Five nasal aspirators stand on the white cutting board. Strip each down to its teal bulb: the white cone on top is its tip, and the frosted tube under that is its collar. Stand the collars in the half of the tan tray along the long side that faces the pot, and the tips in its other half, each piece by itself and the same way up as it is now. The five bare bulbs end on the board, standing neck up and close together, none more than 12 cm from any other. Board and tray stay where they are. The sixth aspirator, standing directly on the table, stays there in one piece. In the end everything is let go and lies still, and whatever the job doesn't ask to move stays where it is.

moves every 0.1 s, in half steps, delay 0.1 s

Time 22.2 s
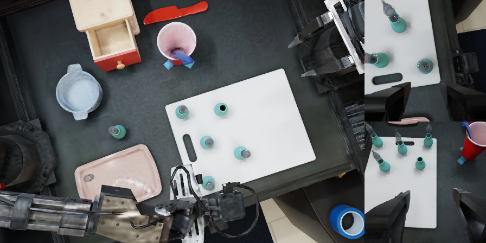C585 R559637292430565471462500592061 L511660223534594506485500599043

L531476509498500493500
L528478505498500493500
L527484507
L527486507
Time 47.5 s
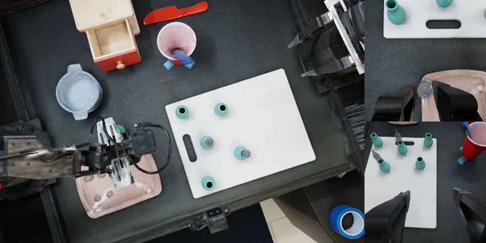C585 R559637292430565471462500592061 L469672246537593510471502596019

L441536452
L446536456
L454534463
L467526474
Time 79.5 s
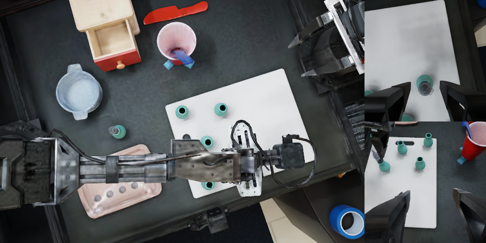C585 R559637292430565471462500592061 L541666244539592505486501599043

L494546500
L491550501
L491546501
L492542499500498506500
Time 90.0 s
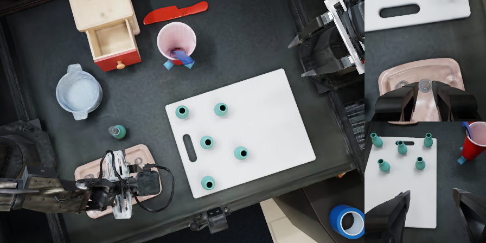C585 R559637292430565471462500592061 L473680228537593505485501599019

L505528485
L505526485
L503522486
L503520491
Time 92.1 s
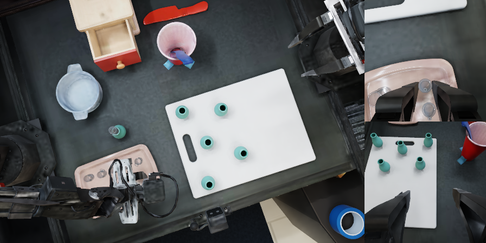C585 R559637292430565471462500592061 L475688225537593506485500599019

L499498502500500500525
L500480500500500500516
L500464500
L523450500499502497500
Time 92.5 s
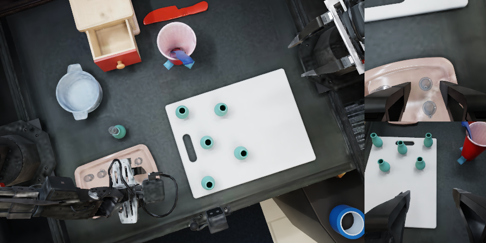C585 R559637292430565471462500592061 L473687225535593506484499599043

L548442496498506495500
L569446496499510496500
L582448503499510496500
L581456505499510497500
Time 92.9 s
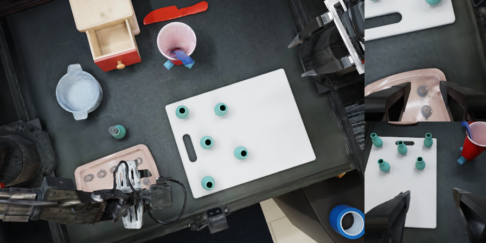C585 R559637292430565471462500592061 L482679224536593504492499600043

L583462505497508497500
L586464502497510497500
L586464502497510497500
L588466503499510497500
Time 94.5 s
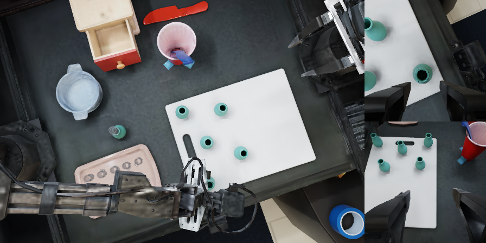C585 R559637292430565471462500592061 L514673223534594496511500599043

L525490507498500493500
L523486508498500493500
L518482508498500493500
L516480508498500493500
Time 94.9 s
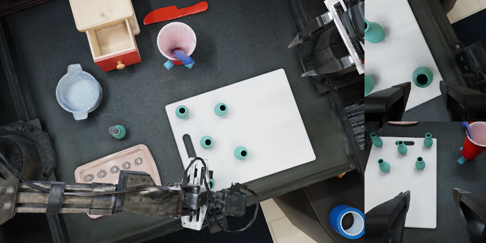C585 R559637292430565471462500592061 L515675223534594495512501599043

L514480507500500494500
L514478507500498494500
L514480507500498494500
L513482505
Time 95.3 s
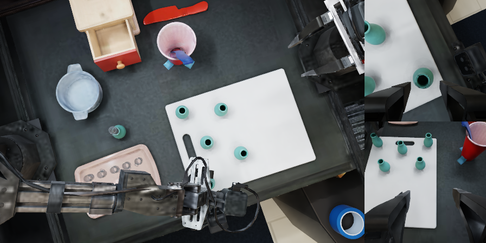C585 R559637292430565471462500592061 L516674223535593495512500599043

L509484503
L506488502
L502490501
L502494501
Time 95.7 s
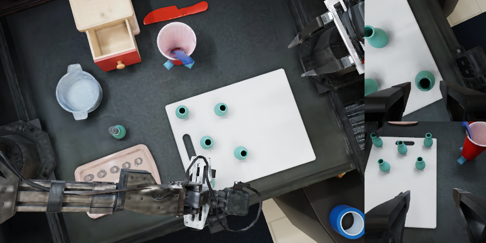C585 R559637292430565471462500592061 L517673224537593496512500599043

L500494500
L500494500
L500496500
hold
hold
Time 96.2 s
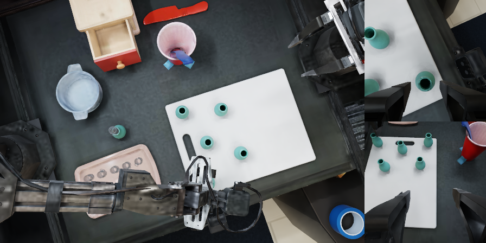C585 R559637292430565471462500592061 L517672224537593496511500599043

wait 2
L499508497
L500514500
L498520499
L496522501
L494528500
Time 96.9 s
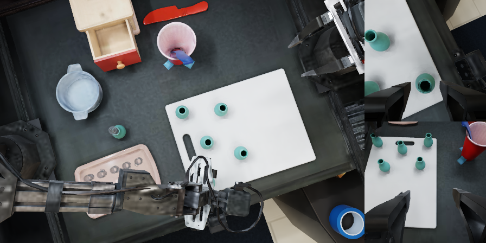C585 R559637292430565471462500592061 L518672224539592495511500599043

L494532500
L491534501
L492532499500502506500
L491530501500500506500
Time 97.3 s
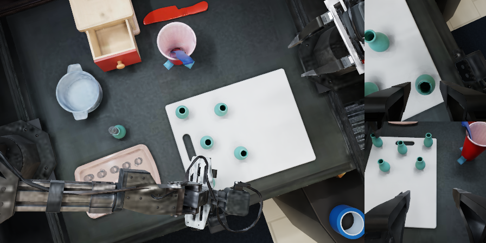C585 R559637292430565471462500592061 L518673224540592495511500599043

L493526502
L491524501
L491524501
L491524501500500506500
L493518502
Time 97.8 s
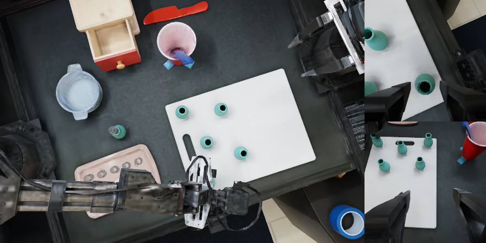C585 R559637292430565471462500592061 L518675224538592495511501599043

L497512503
L497506501
L497504501
hold
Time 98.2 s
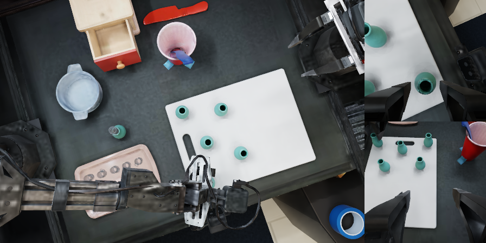C585 R559637292430565471462500592061 L517677224537593495511501599043

hold
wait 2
L500500500500500500471
L503498499500500500471
L500500500500502500483
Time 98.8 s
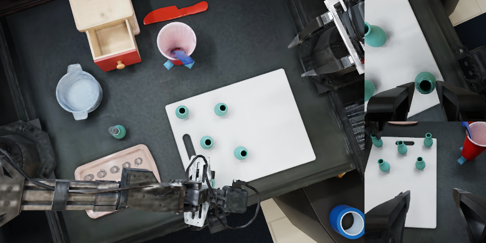C585 R559637292430565471462500592061 L517677224537593495511501599024

L500500500500500500491
L501500498500500500491
L502498501500500500491
L501490498
L501478498
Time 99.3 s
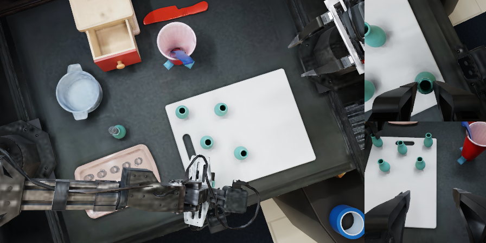C585 R559637292430565471462500592061 L517677224537593495512501599024

L500456511
L500432523
L499408551500500494490
L497394575498498493490
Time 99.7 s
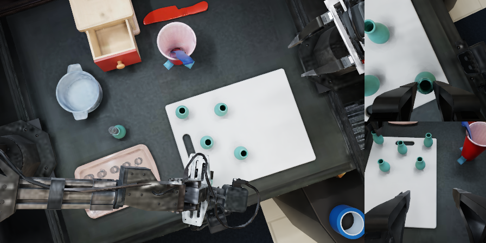C585 R559637292430565471462500592061 L515671227534594495513500599024

L491402592498498493490
L490408602500498494490
L488432595500498494490
L489450585
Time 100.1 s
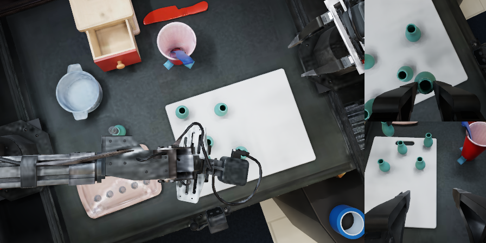C585 R559637292430565471462500592061 L512659245535594495512501599024

L491462573
L492492565
L494514561
L492524548
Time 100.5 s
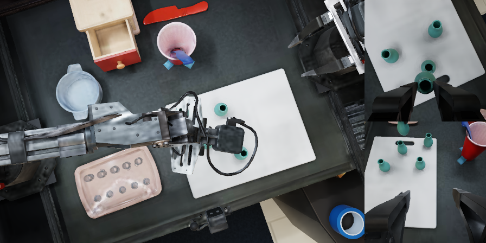C585 R559637292430565471462500592061 L510658257536593495512501599024

L493542532
L497554516
L499560508
L501542504
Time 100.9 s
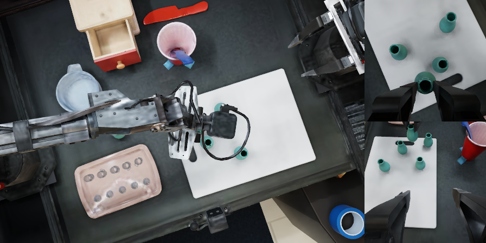C585 R559637292430565471462500592061 L509665261537593495512500599024

L499536504
L499532504
L499532502
L500526500
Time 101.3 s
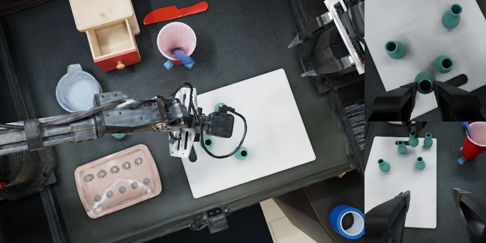C585 R559637292430565471462500592061 L509671261537593495512500599023

L500522500
L500516500
L498516499
L500518500
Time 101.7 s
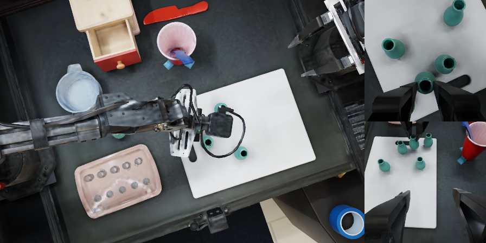C585 R559637292430565471462500592061 L510673261537593495512501599023

L498520499
L498516499
L500510500
L498508499
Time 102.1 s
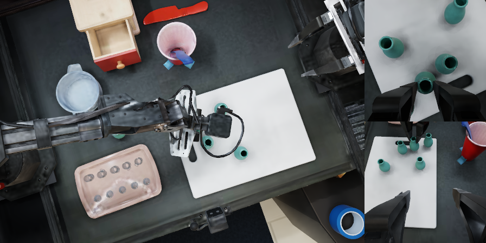C585 R559637292430565471462500592061 L510676261537593495512501599023

L498504499
L500504500
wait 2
L499500502500500500520
L500498500500500500520
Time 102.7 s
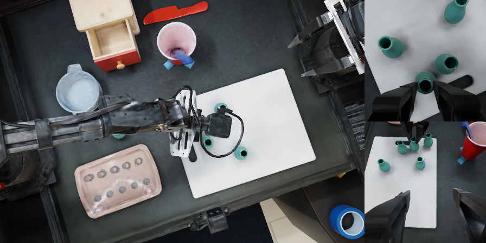C585 R559637292430565471462500592061 L510676261537593495512501599029

L500480500500500500514
L500466500
L520452492500496500500
L544440483501494496500
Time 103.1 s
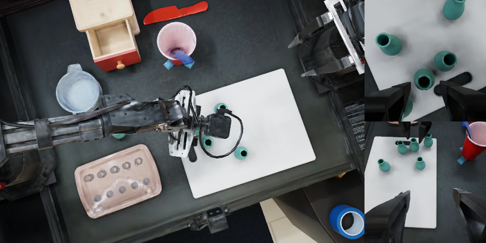C585 R559637292430565471462500592061 L509675261535594494512501599043

L564450467502494494500
L574468452501494496500
L575478448501494498500
L577484450501494498500
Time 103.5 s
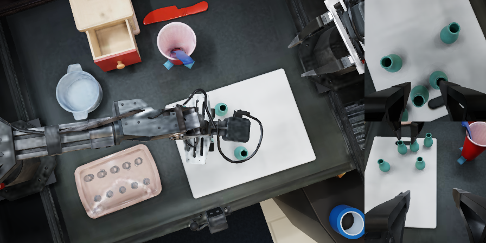C585 R559637292430565471462500592061 L518669257537593497506501600043

L575486454501492498500
L568490458501492498500
L551488469
L541492474503498497500
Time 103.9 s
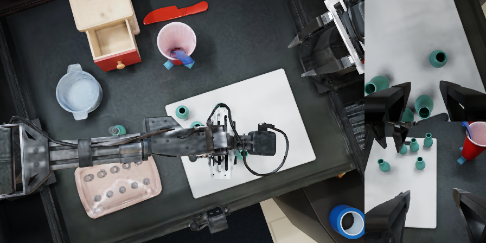C585 R559637292430565471462500592061 L531669249536593498501502600043

L538496477501496496500
L536498476
L533494480
L527492482501498496500
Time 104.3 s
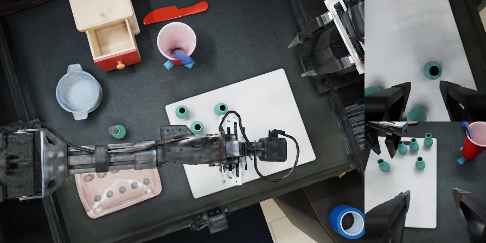C585 R559637292430565471462500592061 L536671247536593499498501600043

L520488484
L517490487
L515494488
L515498488
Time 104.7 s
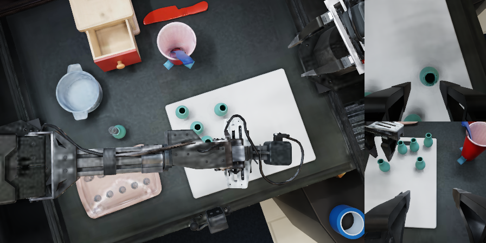C585 R559637292430565471462500592061 L538672246536593500497501600043

L515498488
L514492490
L510488489
L510484491
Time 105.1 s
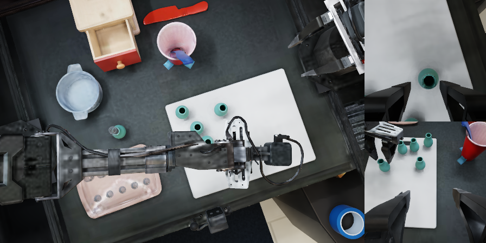C585 R559637292430565471462500592061 L538674245536593500497501600043

L509482493
L509482493
L510484491
L506488494
L504490495
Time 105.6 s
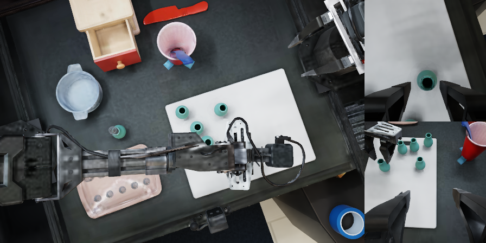C585 R559637292430565471462500592061 L539673244537593500498501600043

L504492501
L501492503
L500496500
L501496503
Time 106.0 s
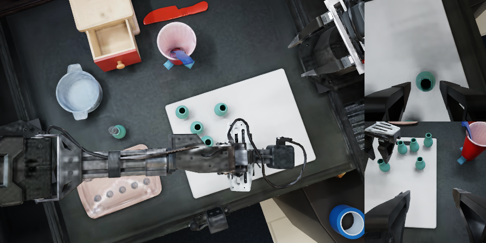C585 R559637292430565471462500592061 L540673244538593500498501600043

L500496500
L499496502
L500496500
L500496500
hold
L500504500
L501510498500498500500
L499516497
L498522499
L496528501
L494530500
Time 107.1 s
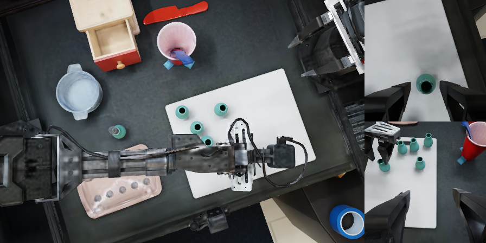C585 R559637292430565471462500592061 L541673244539592501497501600043

L492528499
L492526499500500506500
L492524499500500506500
L494522500
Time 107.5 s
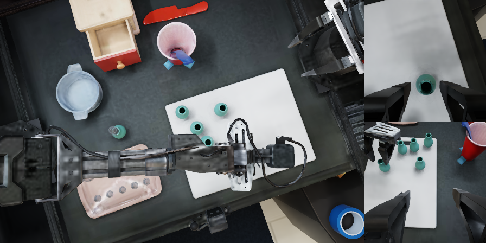C585 R559637292430565471462500592061 L540674244539592501496501600043

L496518501
L496512499
L498506499
hold
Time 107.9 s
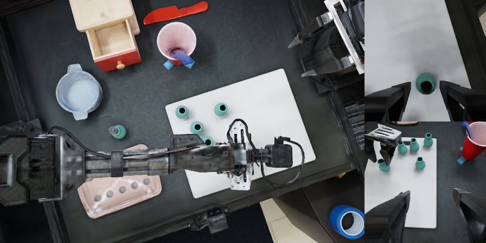C585 R559637292430565471462500592061 L540676244538593501496501600043

hold
hold
L500500500500500500471
L500500500500500500471
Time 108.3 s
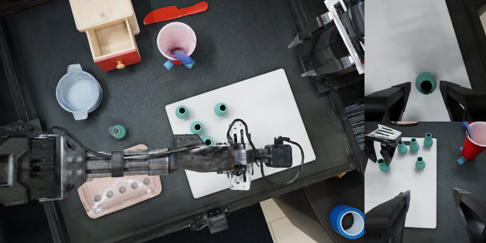C585 R559637292430565471462500592061 L540676244537593501496501600031

L500500500500500500483
L500500500500500500492
L500500500500500500492
L500500500500500500492
L500490500
L500480500
L489468513
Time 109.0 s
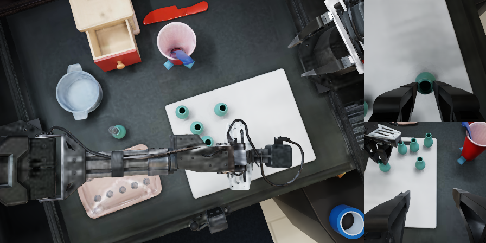C585 R559637292430565471462500592061 L539676244536593501496501600022

L483458524
L468454542
L454456565
L462462565
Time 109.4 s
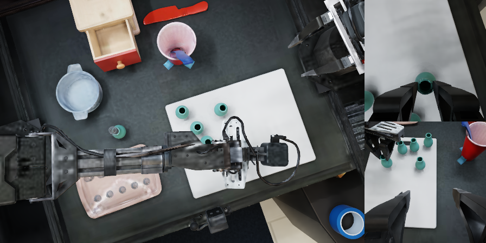C585 R559637292430565471462500592061 L534673248535594500498501600022

L464472560
L468482548
L471486541
L480486533
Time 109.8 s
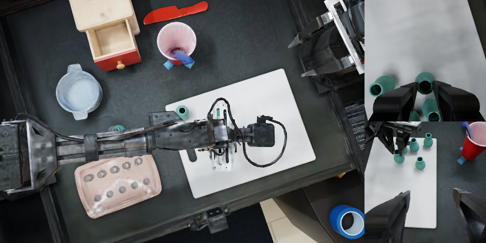C585 R559637292430565471462500592061 L528673256535594500497501600022

L486492527
L488496521
L492500518
L493496519
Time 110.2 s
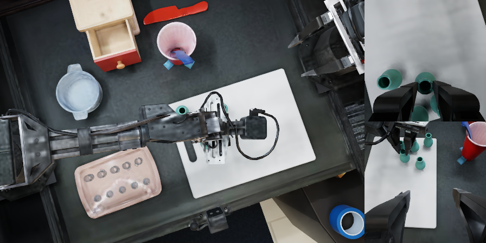C585 R559637292430565471462500592061 L526675259535594500497501600022

L493494519
L497496514
L498500512
L500496511
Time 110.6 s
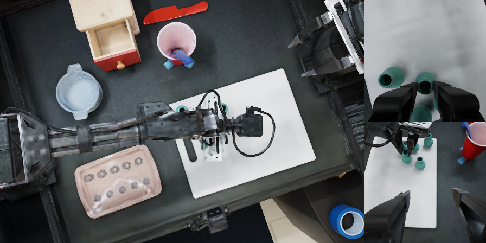C585 R559637292430565471462500592061 L525676260536593500497501600022

L500494511
L501496509
L501496509
L500496511
L501496509
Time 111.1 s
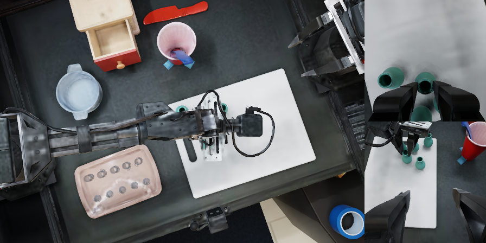C585 R559637292430565471462500592061 L525676260536593500497501600022

L499496510
L497496508
L497496509
L497496508
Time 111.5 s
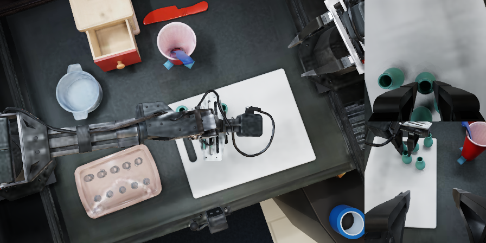C585 R559637292430565471462500592061 L525676260537593500497501600022

L497496508
L500494506
L498496506
L499496502
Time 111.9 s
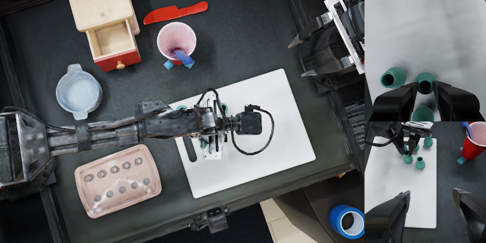C585 R559637292430565471462500592061 L525676261537593500496501600022

L501498496
L502496494
L502496494
L502496494
L502498494
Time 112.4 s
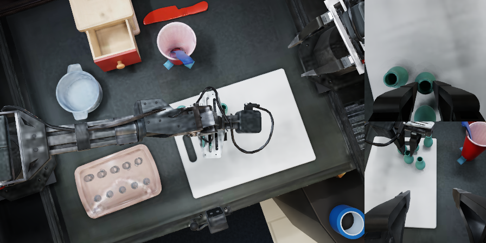C585 R559637292430565471462500592061 L525676262537593501496501600022

L501498496
L501500496
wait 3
L501498498500500500521
L501496498500500500521
L503478499500500500514
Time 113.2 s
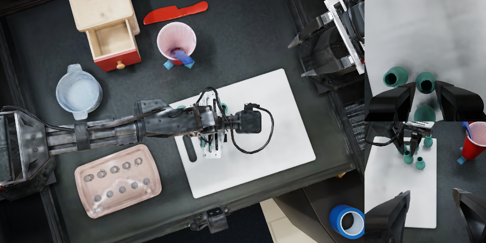C585 R559637292430565471462500592061 L524676262537593500496501600041

L502460501
L497430501
L491410501
L474412502
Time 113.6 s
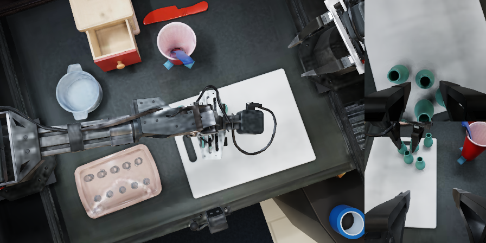C585 R559637292430565471462500592061 L523667261536593500497501600042

L461424503
L465454503
L473482503
L477498505
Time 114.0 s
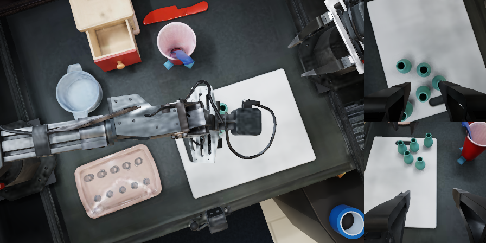C585 R559637292430565471462500592061 L518655260538593500498501600042

L479502505
L480502508
L487502508
L490506509
